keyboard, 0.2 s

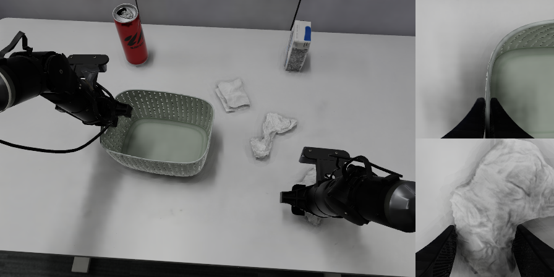R 205 661 191, 1 97 23, 100 1 -8, 46. L -196 597 343, 19 96 19, 97 -16 -18, 3. Camera 678, 0 89 45, 100 0 0

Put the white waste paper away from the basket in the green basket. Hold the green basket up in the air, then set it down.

R> a10 r22 s1 k1 j2 x44 L> d8 r15 s28 i1 q7 x3
